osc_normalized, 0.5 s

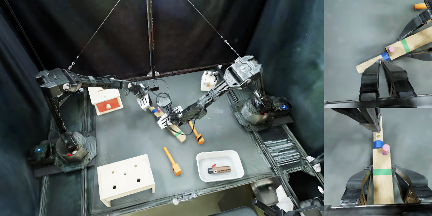R 97 15 19, 63 30 -71, 44 -90 2, 41. L 166 62 56, 5 -52 -85, -100 -8 -1, 0. Camera -510 150 905, 60 -13 -79, -22 -97 -1

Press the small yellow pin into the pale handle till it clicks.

[0.000, 0.000, 0.000, 0.000, 0.000, 0.000, 0.16, 0.000, 0.000, -0.006, 0.000, 0.000, 0.000, 1.00]
